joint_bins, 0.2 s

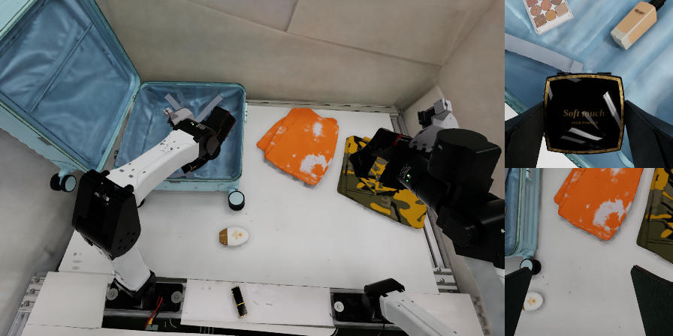R joints 17 53 80 -53 5 23, 249 -229 361, 88 18 -45, 4 -95 -31, 95. L joints -28 101 84 -56 -43 -64, 374 217 156, 51 51 -69, 69 -72 -2, 70. Camera -91 23 840, 54 1 -84, 5 -100 2

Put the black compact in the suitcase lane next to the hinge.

128 128 128 128 128 128 253 152 169 182 110 126 118 144
